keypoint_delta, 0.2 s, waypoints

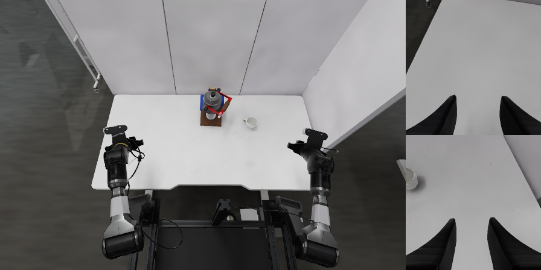R 424 789 380, 17 71 69, 96 5 -29, 29. L -317 795 396, -17 74 65, 97 2 23, 40. Camera 1043, 1 88 47, 100 -1 0

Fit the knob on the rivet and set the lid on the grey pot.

done
